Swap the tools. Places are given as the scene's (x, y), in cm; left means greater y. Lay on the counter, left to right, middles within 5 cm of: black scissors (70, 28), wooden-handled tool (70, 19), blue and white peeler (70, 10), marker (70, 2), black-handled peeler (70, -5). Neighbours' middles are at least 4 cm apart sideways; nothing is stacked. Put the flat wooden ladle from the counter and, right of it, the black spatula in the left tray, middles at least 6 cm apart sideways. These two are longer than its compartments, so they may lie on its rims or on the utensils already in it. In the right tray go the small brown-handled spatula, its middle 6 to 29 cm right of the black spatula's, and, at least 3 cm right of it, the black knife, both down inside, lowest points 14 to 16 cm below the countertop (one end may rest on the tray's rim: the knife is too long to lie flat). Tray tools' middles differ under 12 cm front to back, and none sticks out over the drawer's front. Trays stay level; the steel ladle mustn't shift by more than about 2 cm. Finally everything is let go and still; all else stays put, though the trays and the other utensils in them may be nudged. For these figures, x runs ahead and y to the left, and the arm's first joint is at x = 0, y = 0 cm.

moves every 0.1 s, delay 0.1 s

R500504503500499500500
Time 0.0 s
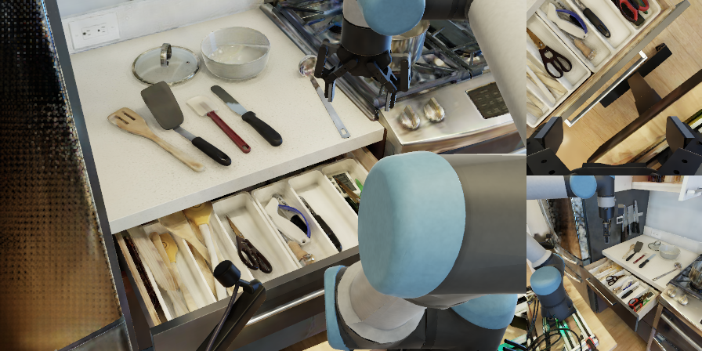C543 R540667467501600500596499472085

R500514512499496501500
R500530525497492503500
R500547536496488505500
R501563541495485507500
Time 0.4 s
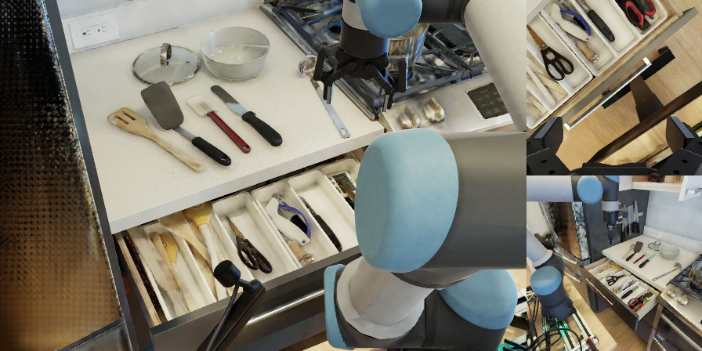C543 R540675475498600498598502480085

R503576542496482509500
R505587539496481510500
R506594533496480511500
R506597524497479511500
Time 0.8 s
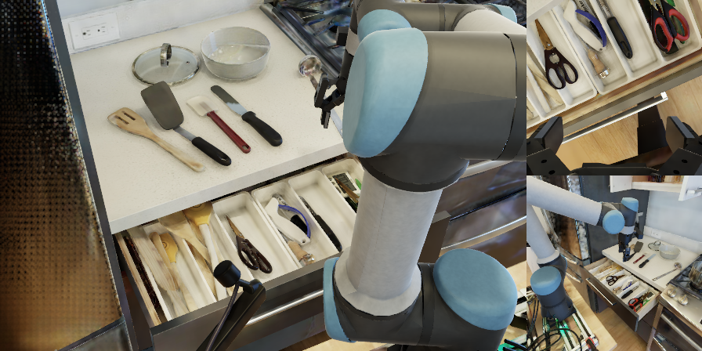C543 R542705491488599492599513503085

R505596514498479512500
R504591504500481513500
R503582497500483512500
R502571491501485511500
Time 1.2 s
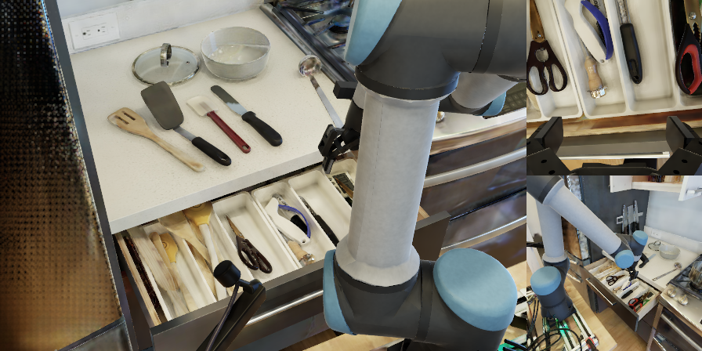C543 R544738495475596487592528528085

R501558488501487509500
R500543488501491507500
R499526491500494505500
R499512494499498502500
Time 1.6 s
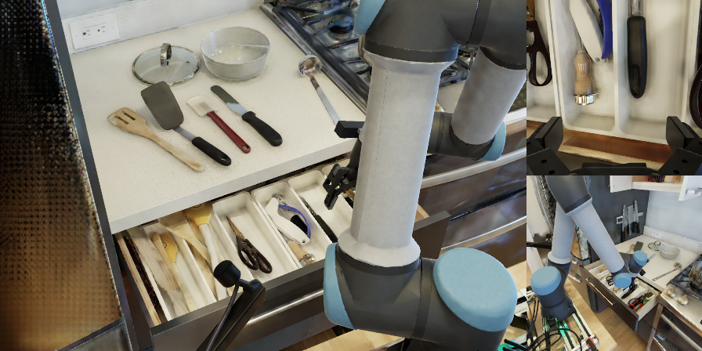C543 R544754492469594485585535540085

R499504496
R499502496
R499502497
R499502497
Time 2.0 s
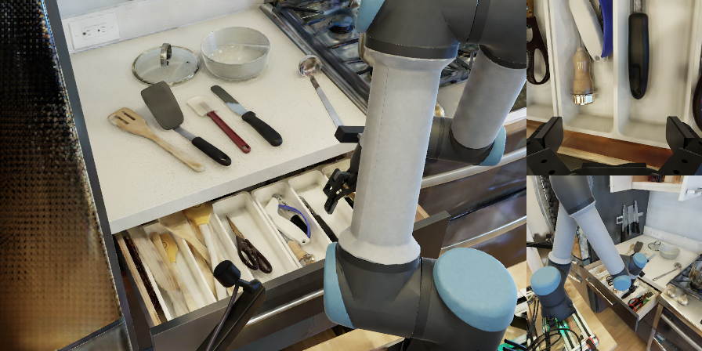C543 R544755492468594485584535540085

R500501498
hold
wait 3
R500505498500500500460
R501510497500500500460
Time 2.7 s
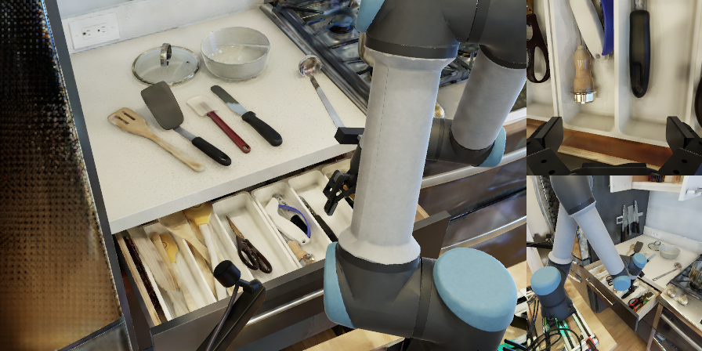C543 R544756491468593484584536540084

R502514496500500500460
R502514496500500500460
R502514496500500500463
R502514497500500500473
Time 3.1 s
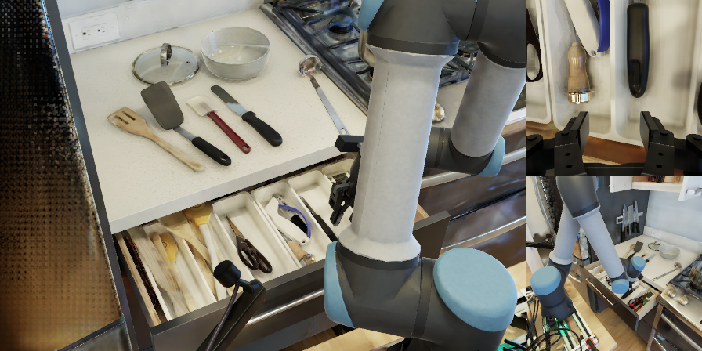C543 R544761490468593484584536540029

R503514497500500500488
R503514496
R503514496
R503514496
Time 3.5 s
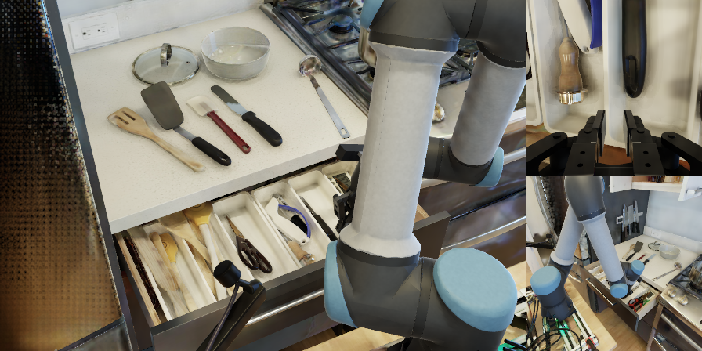C543 R545766488468593484584536540017

R503514497
R503514496
R502514497
R502514497
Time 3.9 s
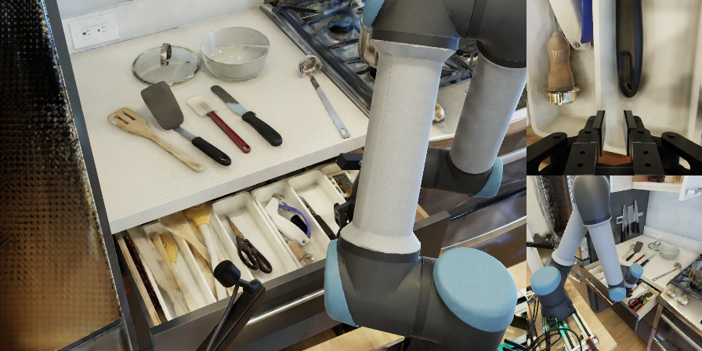C543 R545771487468593484584536540017

R502515498
R502515498
R502515499
R501515499
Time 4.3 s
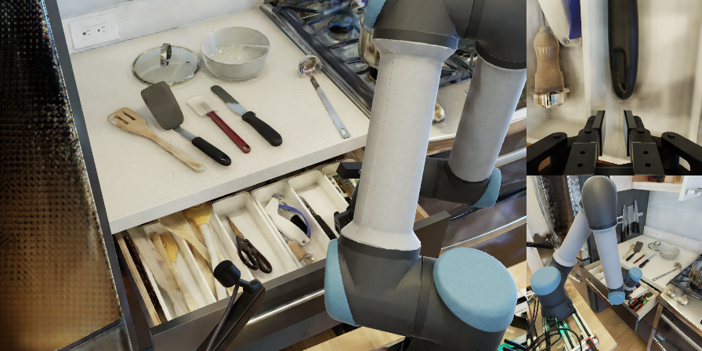C543 R546776486468593484584536540017

R501515500
R501515501
R499509506
R497504511
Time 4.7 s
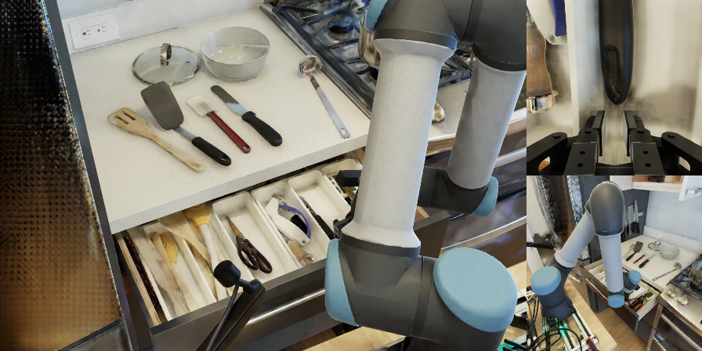C543 R546781486468593484584536540017

R498500512502500497500
R501500509504500494500
R505499507506499488500
R507498507507499485500
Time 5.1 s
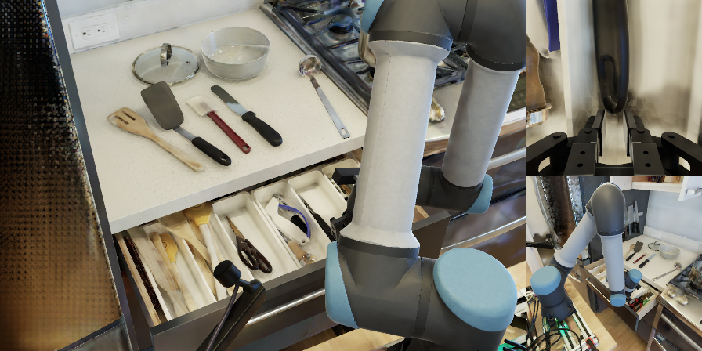C543 R546781489474596487586529541017

R508498508508500483500
R508498508509500483500
R508498508509500482500
R508498507509500482500
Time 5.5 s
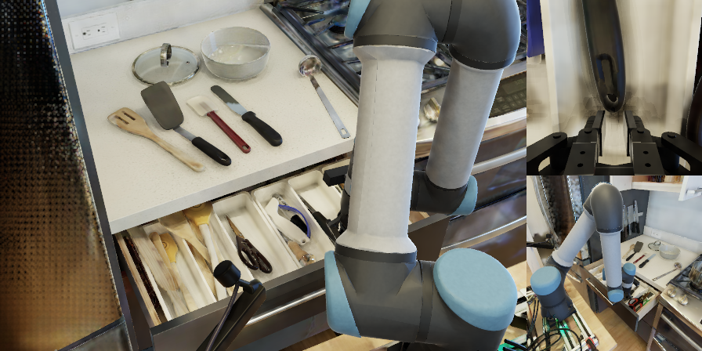C543 R548780492496600498590505543017

R507498506507500486500
R505499505505500489500
R503499502502500494500
R501500501501500497500
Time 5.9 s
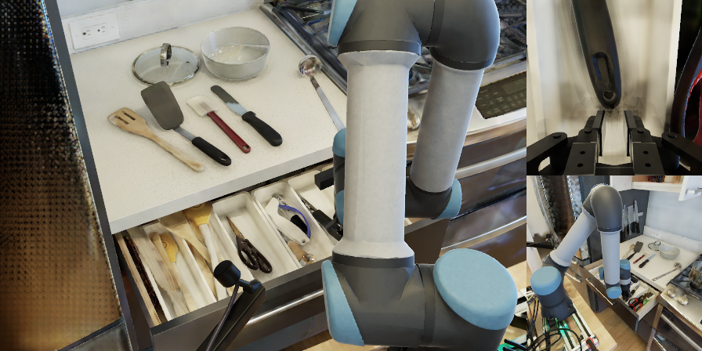C543 R550780494511599505590488543017

R495488508500498503514
R490477515499496506514
R483467529497492511513
R480466538495490514500
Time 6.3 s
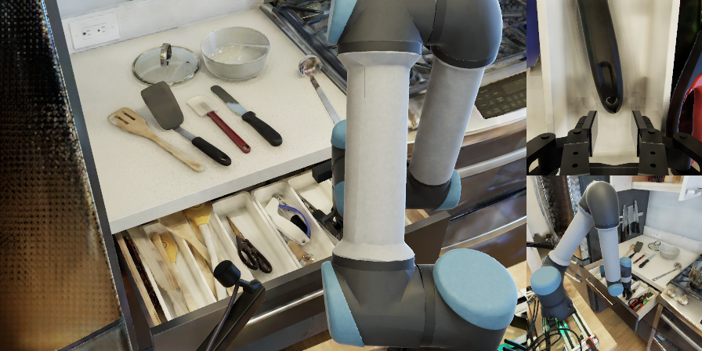C543 R547774497504600502588495547030

R482470539495491514500
R486476531496493511500
R493487517499496505500
R497493509
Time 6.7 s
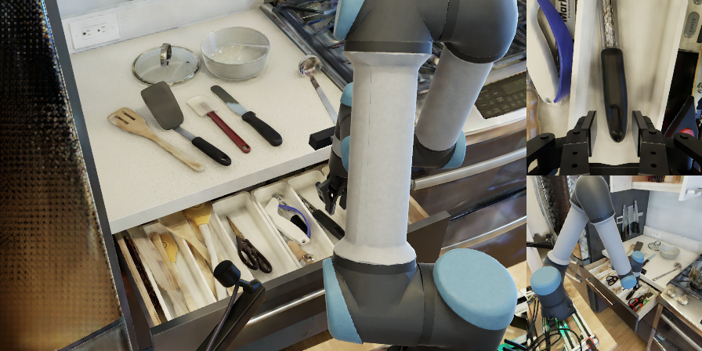C543 R541766508489599496582511556030

R500498503
R500498503
R500498503
R500498502
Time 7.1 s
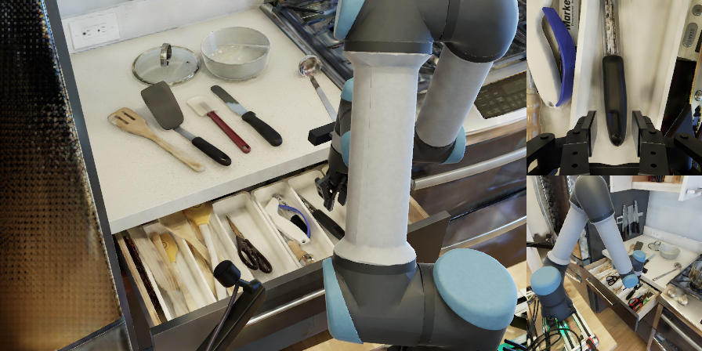C543 R541765509490599497582510556030

hold
hold
hold
R500505500
R499510500
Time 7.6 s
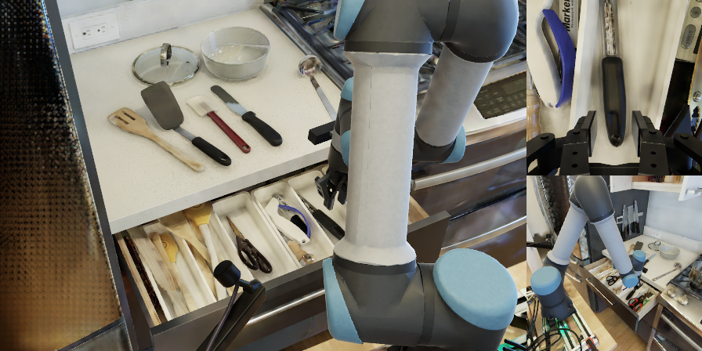C543 R541765509490599497582510556030

R499515500
R498515499
R499516499
R498516499
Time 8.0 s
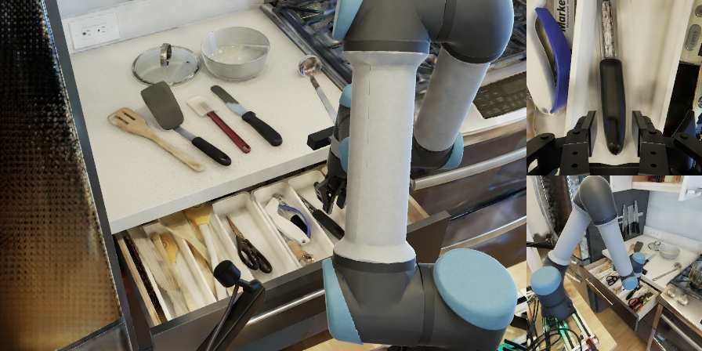C543 R541770509490599498582510556030

R499517499
R498516498
R499516498
R498516498
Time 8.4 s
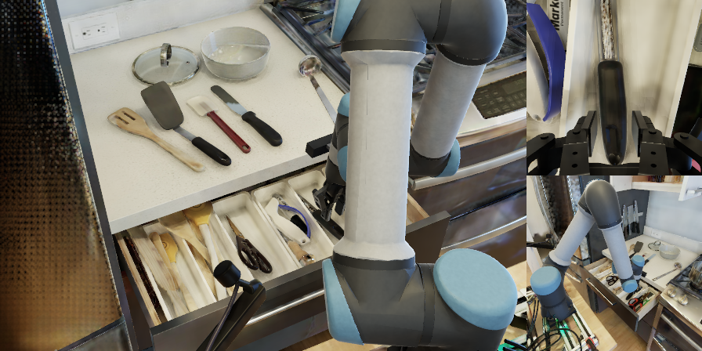C543 R540775509490599498582510556030

R499517499
R498517498
R499512499
R499506498
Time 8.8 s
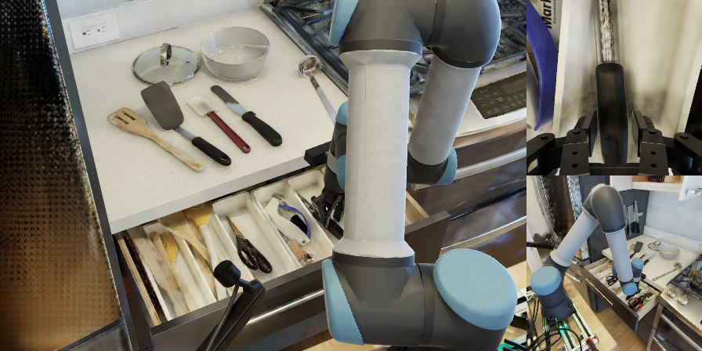C543 R540780509490599498582510556030

R500502499
R500502498
R500502499
R500502498
R500500499499501500470
R501498499499501500470
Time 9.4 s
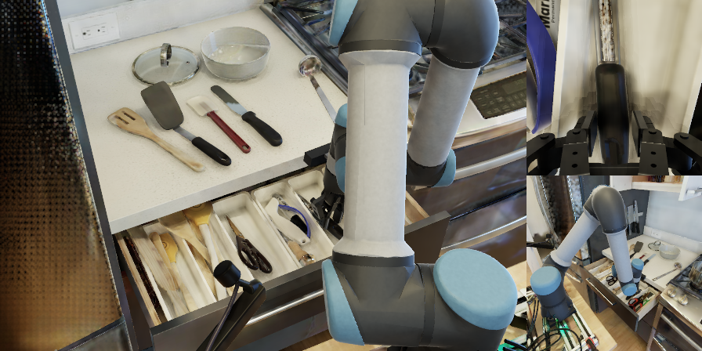C543 R540781509490599497582510556029

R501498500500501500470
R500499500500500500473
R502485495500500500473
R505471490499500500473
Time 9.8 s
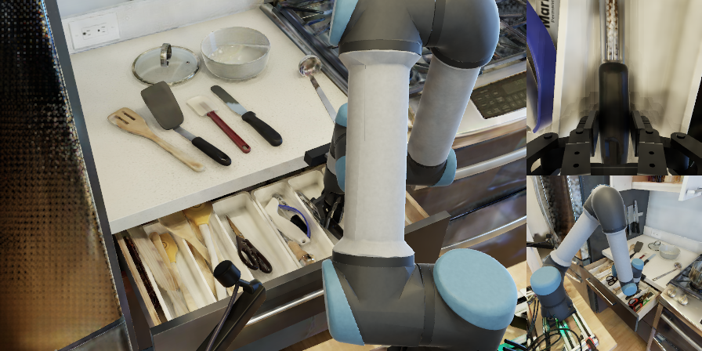C543 R540779508490599497583510555027

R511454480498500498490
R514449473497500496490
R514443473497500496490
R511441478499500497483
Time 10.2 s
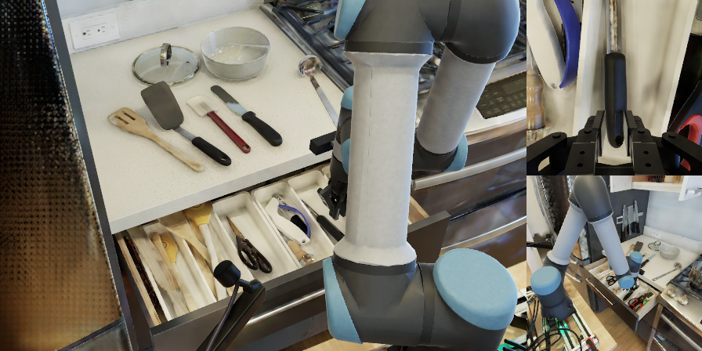C543 R544762500493600493583509555005

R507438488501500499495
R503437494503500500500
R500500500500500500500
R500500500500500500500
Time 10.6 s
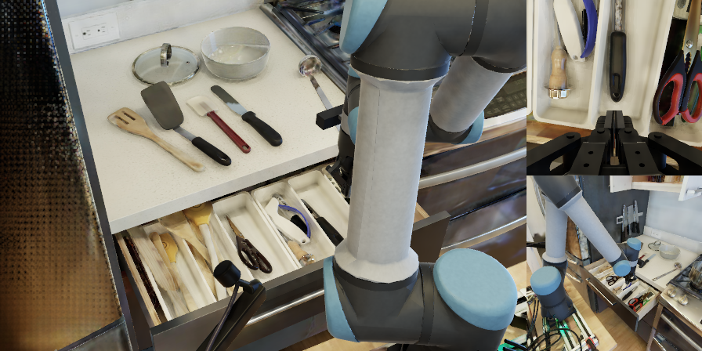C543 R545743497494600496583507555001

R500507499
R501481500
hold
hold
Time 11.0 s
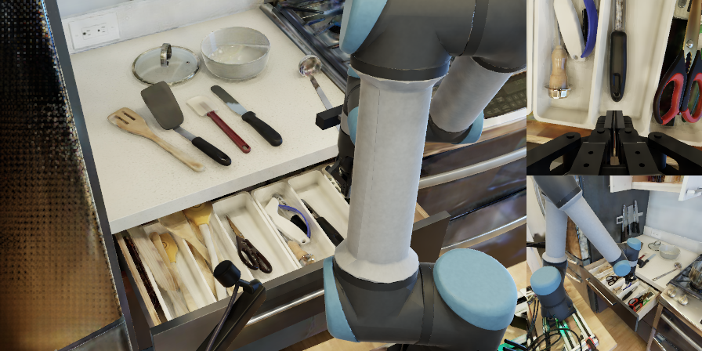C543 R545745497494600494583508555001

R501505498500501500515
R502510496501501500515
R502514495501502499515
R502514494
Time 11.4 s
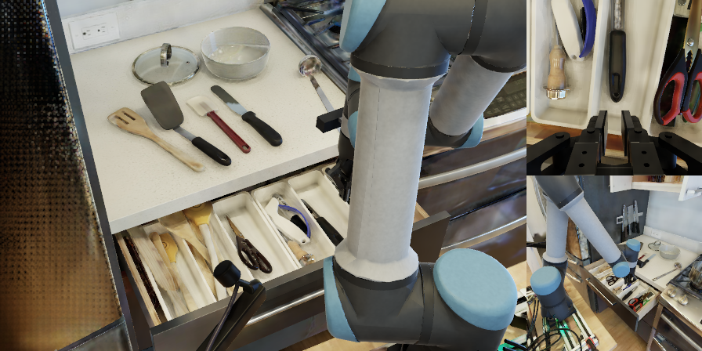C543 R546747496495600496584507554016

R502514494500502499500
R502514493500502499500
R503515493500503499500
R503515493
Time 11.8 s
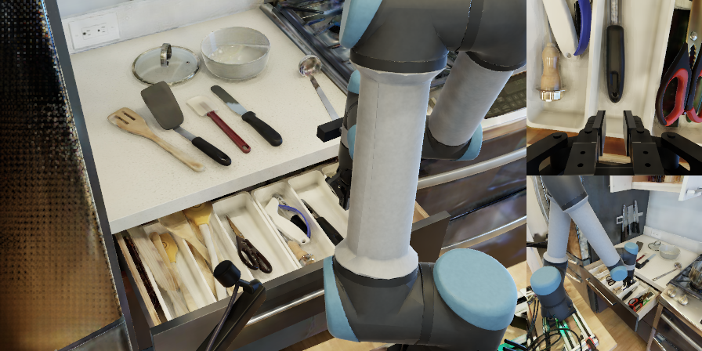C543 R547752494496600496585505552016

R503515493500502499500
R502515493501502499500
R502515492
R502515492500502499500
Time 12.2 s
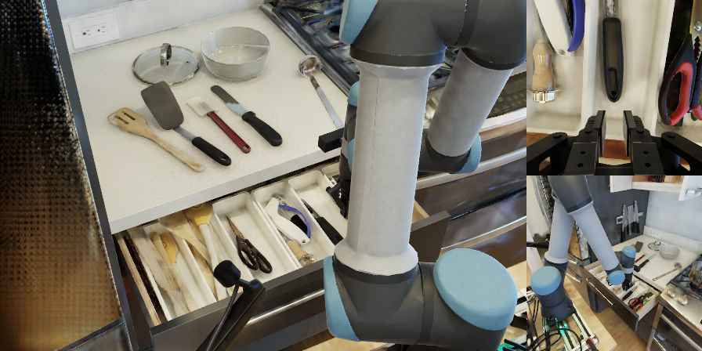C543 R547757492497600498586504550016

R502514493500502499500
R503515493500503499500
R502515493
R503515492500502499500
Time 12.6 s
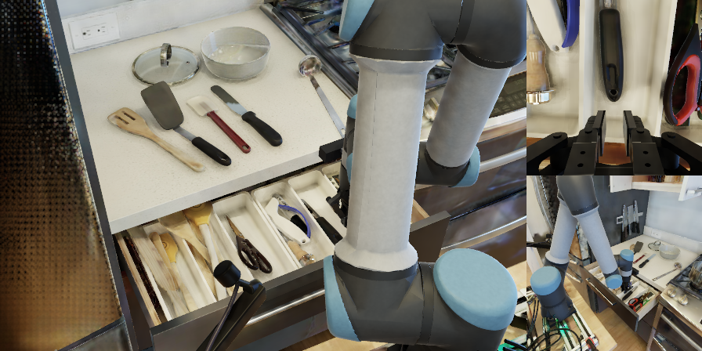C543 R548762490497600499588503548016

R502514493500502499500
R503514493500503499500
R503515493500502499500
R503515492501502499500
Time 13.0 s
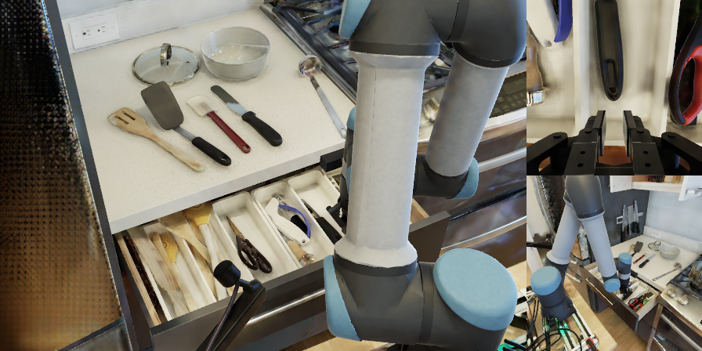C543 R549767489498600499589502545016

R502515493
R502515493500502499500
R502515494
R502515495
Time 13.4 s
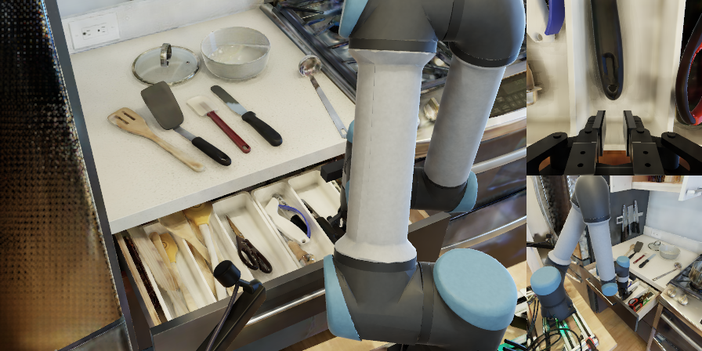C543 R549772487500600500590500544016

R501515497
R500516497
R500516498
R500516499
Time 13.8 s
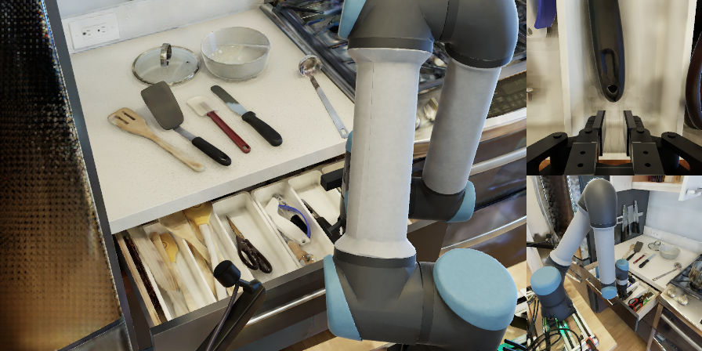C543 R549777486500600500590500544016

R498510505
R496505510
R499500512502501496500
R504500511503501493500
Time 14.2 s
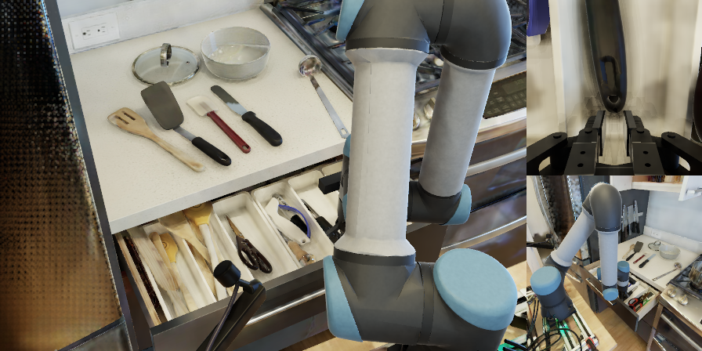C543 R549780489501600501590499543016

R508500510504500491500
R509500510504500492500
R506500506502500495500
R502501502
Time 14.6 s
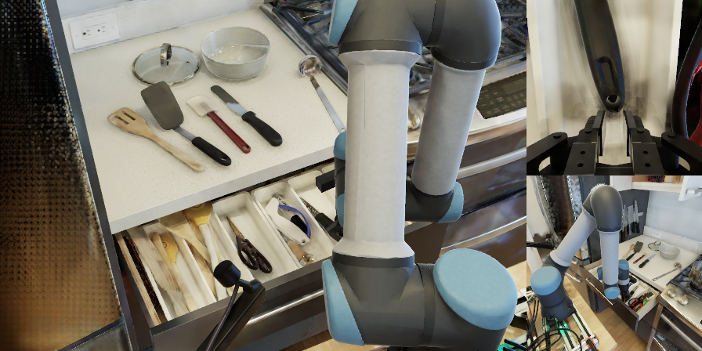C543 R552779492511599506590488543016

R494490507498498502515
R488479514498496504515
R481469529496492509515
R477468537494490511500
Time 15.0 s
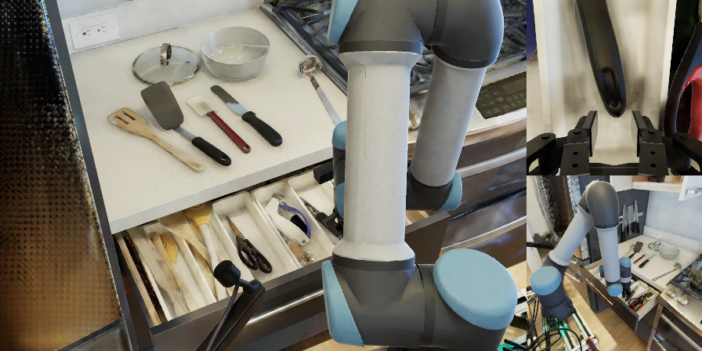C543 R548774496506600502588494547031

R479471537494491511500
R484477529495493509500
R492488515498496505500
R497494507
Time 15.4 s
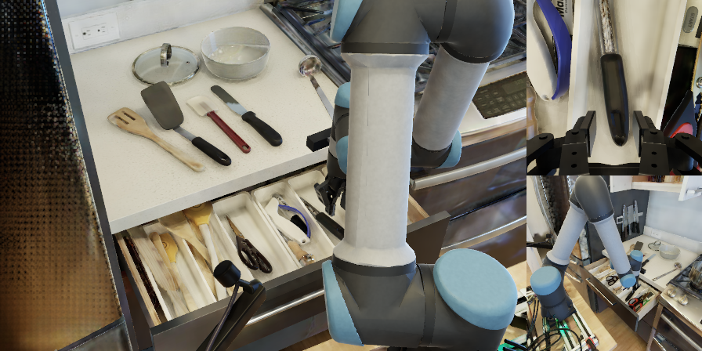C543 R542765508494600496583508555032

hold
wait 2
R500504500
R500510499
R500515499500499499500
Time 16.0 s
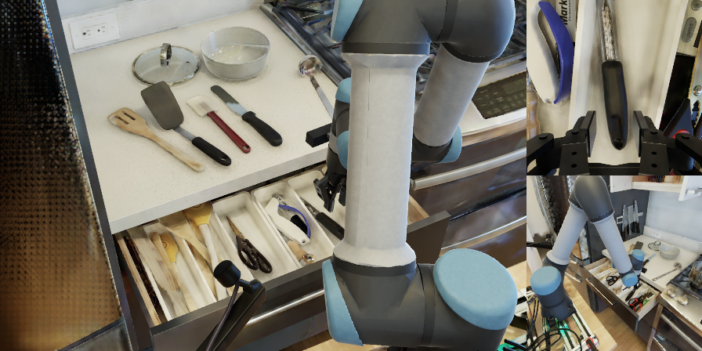C543 R542766508494600496583507556032

R500516498
R500516497
R500516497501499499500
R500517497
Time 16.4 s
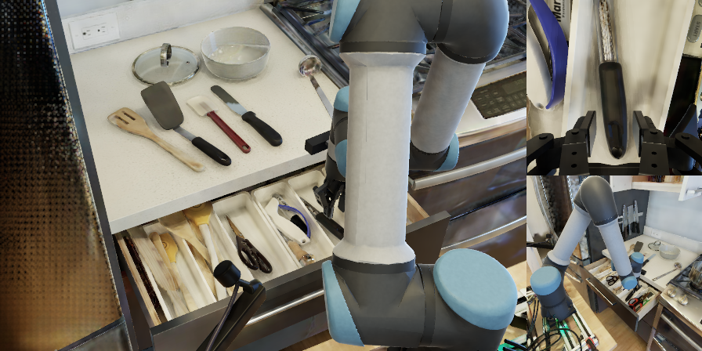C543 R542771508495600497582506556032

R500517497
R500517497
R500517498500499499500
R500518498
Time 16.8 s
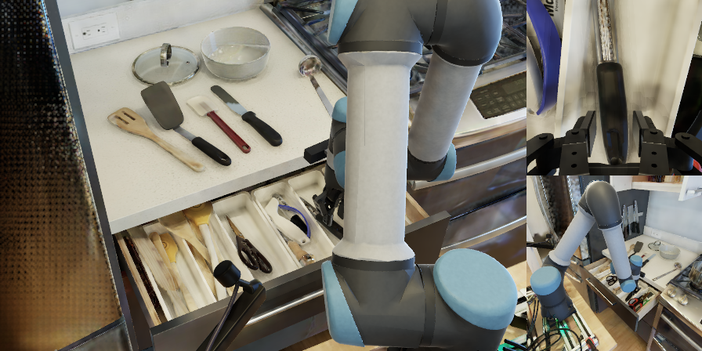C543 R542777507496600498582505557032

R500518498
R500512499
R500506499
hold
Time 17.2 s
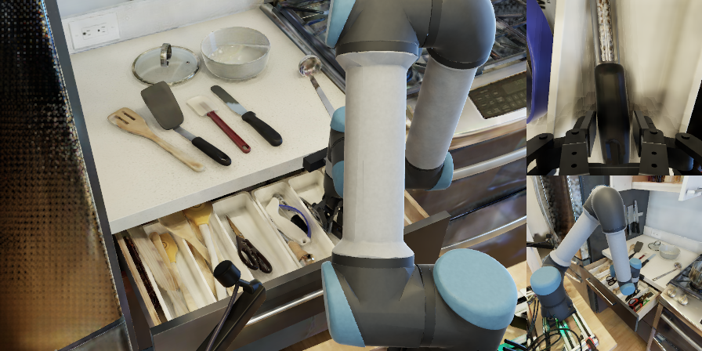C543 R542781507496600498582504558032

hold
hold
hold
R500500499500500500468
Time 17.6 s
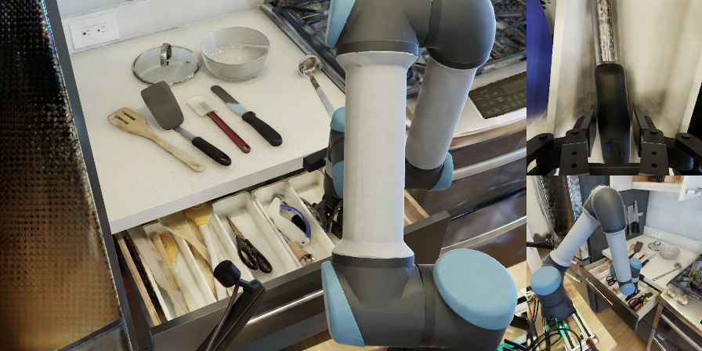C543 R542781507496600498582504558032

R500498500500500500468
R500498500500500500469
R500498500500500500473
R502484496499500499473
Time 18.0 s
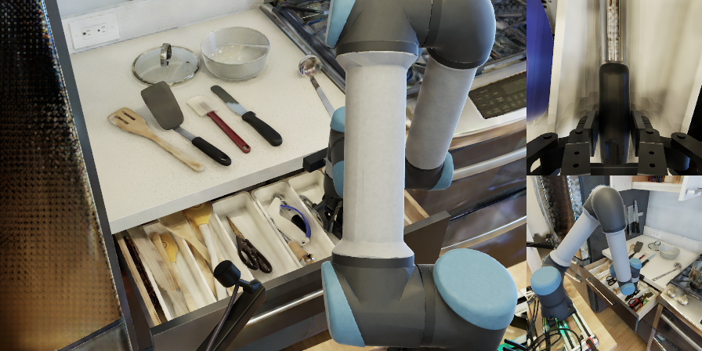C543 R542781507496600498582505558027

R504470492499500499473
R508453484498500498490
R511448478497500497490
R511441479497500497490
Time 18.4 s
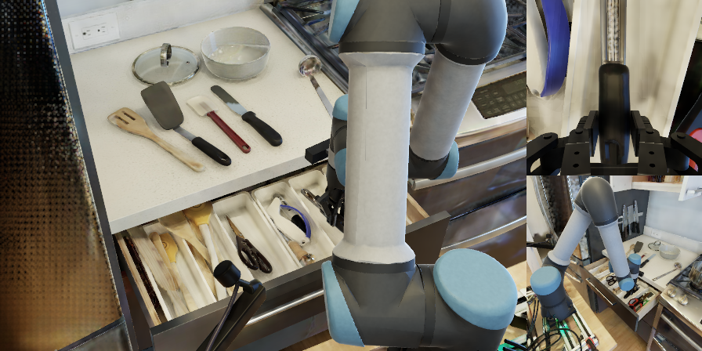C543 R544767501499600495582504558027

R508440484
R504438492501501499490
R502438497502501500490
R501448500502500501490
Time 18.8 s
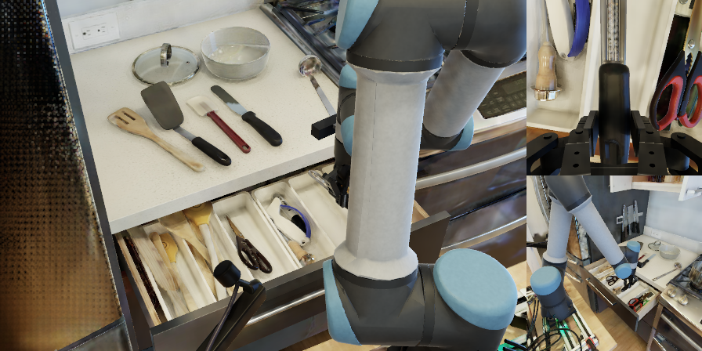C543 R546745497500600494582503557027

R501458501502500501490
R500478500
R500490501
hold
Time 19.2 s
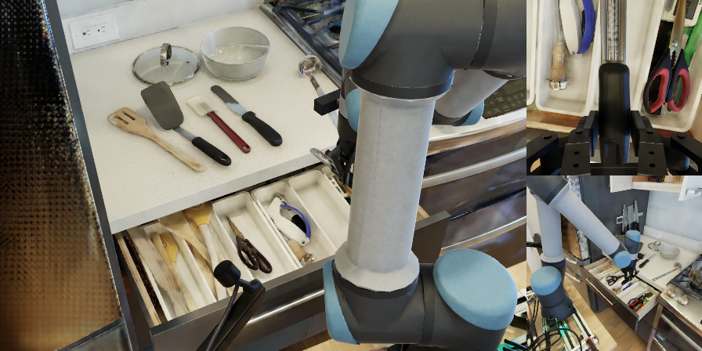C543 R546735497500600496582503557027

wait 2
R498499507
R492498525501502501490
R482497549501504501490
R471498569500506501490
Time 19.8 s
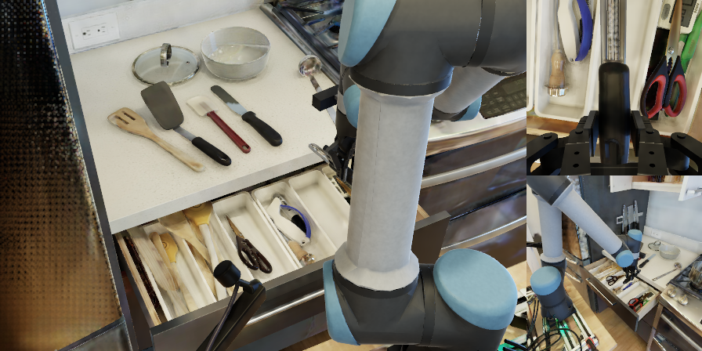C543 R544734505499600497583503555027

R460500580500507501490
R453504582500507501490
R448508577500507501490
R450511566499506501490
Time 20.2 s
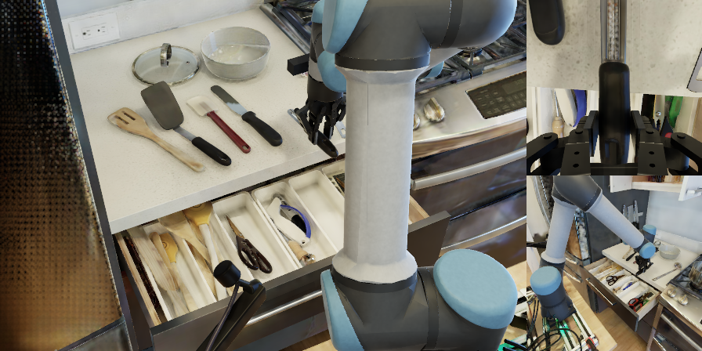C543 R528735535498600498588503548027

R457512550499505501490
R471509530500503501490
R486505512
R496502502
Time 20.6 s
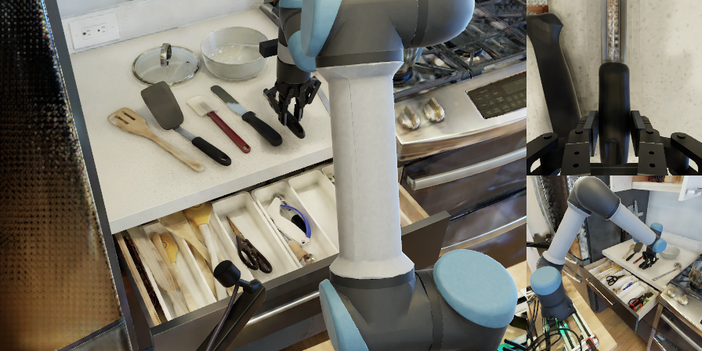C543 R516737549497600498590504544027

hold
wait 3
R499505500
R499508500
R499511500
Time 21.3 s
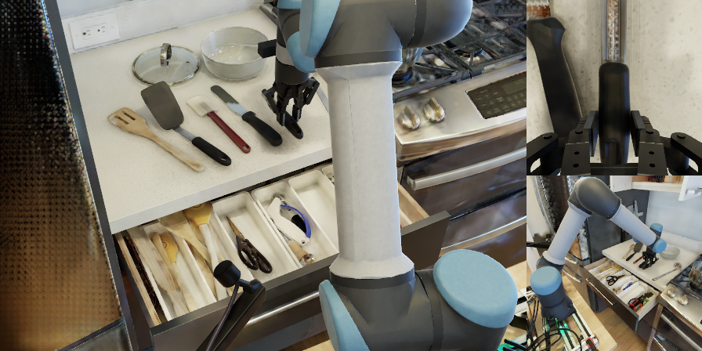C543 R516739549497600498590504544027

R500511500
R500508499
R500504499
R500502498
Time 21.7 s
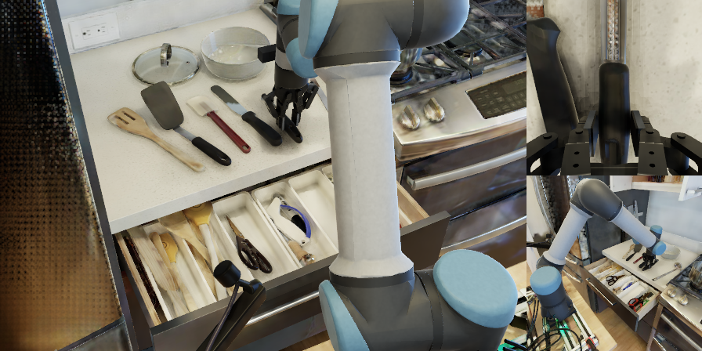C543 R516741549496600498590504544027

R500502499
R500501499500500500514
R500501499500500500507
R500500499500500500507
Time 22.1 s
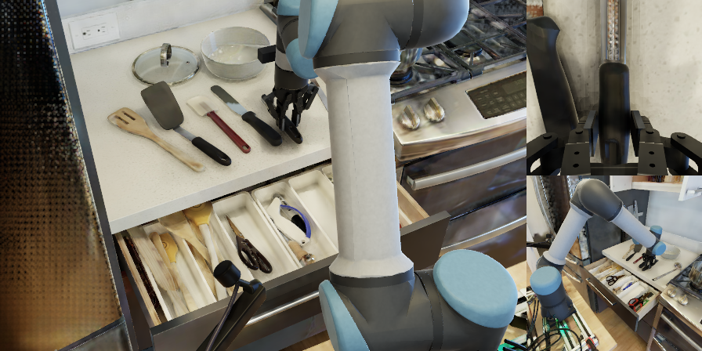C543 R516742549497600498590504544032

hold
hold
hold
hold
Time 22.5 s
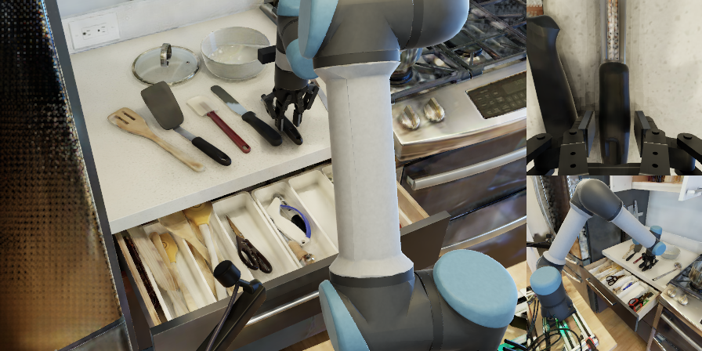C543 R516742549497600498590504544034

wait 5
R500489500
R500479500
R500473500
R500474501
R500484502
